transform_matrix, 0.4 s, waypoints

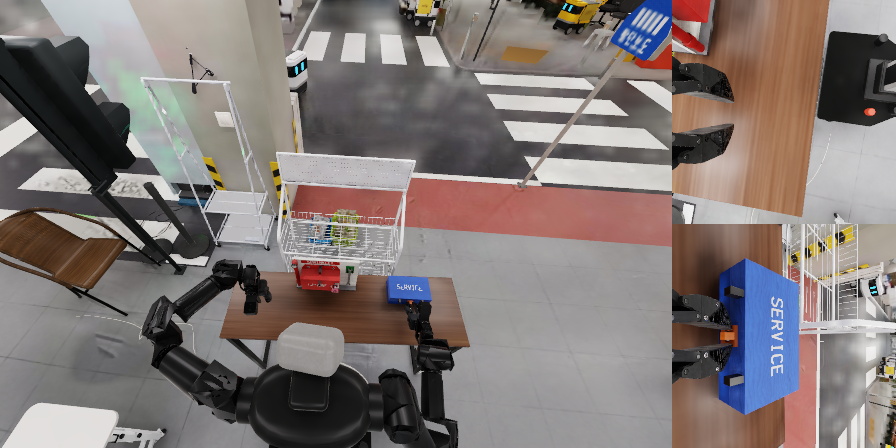R 453 -425 104, 81 0 -58, 0 -100 0, 18. L 395 287 196, 0 0 -100, -13 99 0, 28. Camera -45 -56 1357, 62 2 -79, 5 -100 1
right matrix: 0.582 -0.001 0.813 0.453 -0.001 -1.000 0.000 -0.425 0.813 -0.001 -0.582 0.104; gripper: 0.018
left matrix: -0.992 -0.128 -0.003 0.395 -0.128 0.992 0.001 0.287 0.003 0.002 -1.000 0.196; gripper: 0.028

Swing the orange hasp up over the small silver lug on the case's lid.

right matrix: 0.580 0.000 0.815 0.454 0.001 -1.000 0.000 -0.425 0.815 0.000 -0.580 0.105; gripper: 0.042
left matrix: -0.992 -0.128 -0.003 0.395 -0.128 0.992 0.002 0.287 0.003 0.002 -1.000 0.196
